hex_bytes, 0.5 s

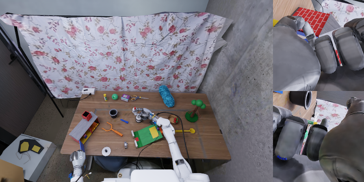R -9 1054 659, -98 6 -20, 13 -56 -82, 46, tips -61 -140 231, -59 -195 231, -26 -143 131, -7 -150 124, 12 -154 121. L -460 1130 334, -72 61 34, -1 -50 87, 0, tips -46 161 220, -48 166 221, -20 146 129, -1 149 124, 18 153 119. Camera 1251, 0 75 66, 100 0 0

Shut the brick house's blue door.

8008008008008008007EE8008008008008008008008008008008008008008008005638E266D65F78D94BFFF800800800800800800800800800800800800800800800
